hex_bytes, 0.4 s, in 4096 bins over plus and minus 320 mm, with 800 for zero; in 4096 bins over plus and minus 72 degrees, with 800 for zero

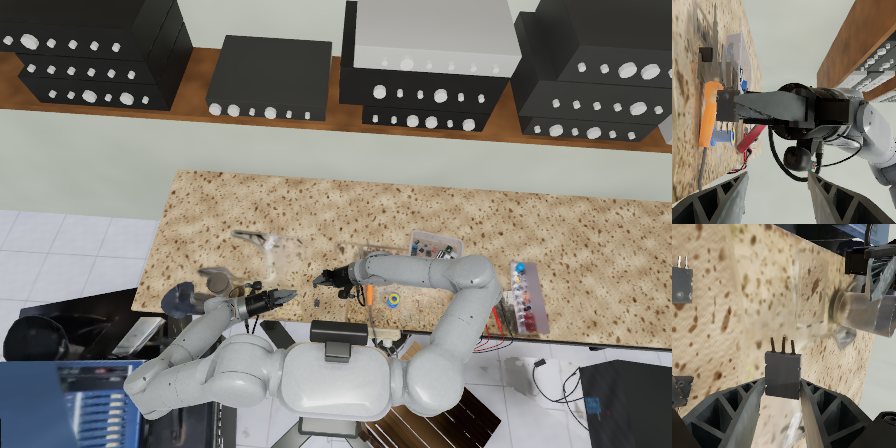R -36 1221 430, -82 57 3, -57 -82 -7, 18. L -107 1185 373, 96 -1 27, -1 -100 0, 32. Camera 1324, 2 88 47, 100 -2 0

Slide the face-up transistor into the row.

83184C8037497D482DD238027DD8007FB809803A89
